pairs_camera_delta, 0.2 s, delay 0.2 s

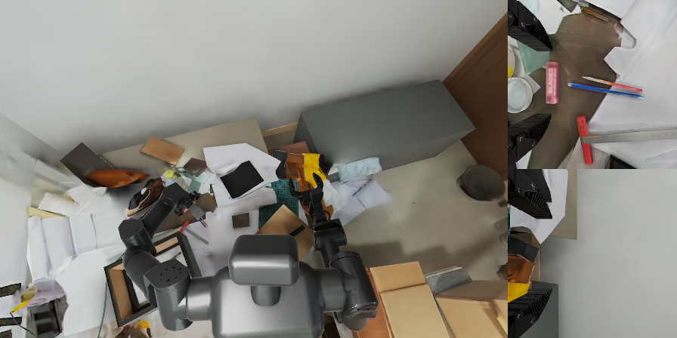R 229 28 1241, -21 -77 61, 97 -22 6, 105. L -359 202 1403, -10 32 94, -66 69 -30, 99. Camera 1394, -1 -41 -91

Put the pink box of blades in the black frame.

L: position x=+1 y=+0 z=+3 rotation rx=+0.1 ry=+0.0 rz=+0.4 grip=-1
